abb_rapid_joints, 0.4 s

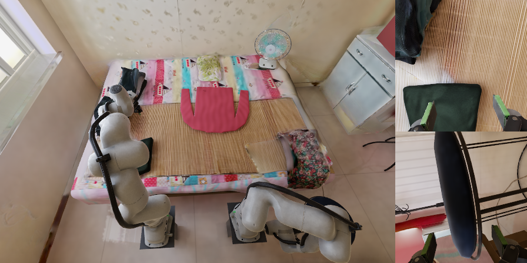R joints -117 70 3 -132 150 85 -103, -47 -762 -146, 10 -97 -22, -2 22 -98, 87. L joints 10 11 5 -108 -1 134 2, 650 451 298, 25 7 -97, 26 -97 0, 87. Camera -178 7 1268, 56 -1 -83, -5 -100 -2
T_ROB_R: MoveAbsJ [-116.9,69.7,3.3,-132.3,150.0,85.2,-102.7], vmax, fine, tool0;
T_ROB_R: g_MoveTo 87.2;
T_ROB_L: MoveAbsJ [9.7,10.8,5.3,-107.9,-1.1,133.9,1.7], vmax, fine, tool0;
T_ROB_L: g_MoveTo 87.1;

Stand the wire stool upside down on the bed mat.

T_ROB_R: MoveAbsJ [-120.5,75.6,6.2,-126.7,148.8,80.0,-105.4], vmax, fine, tool0;
T_ROB_R: g_MoveTo 87.6;
T_ROB_L: g_MoveTo 87.6;
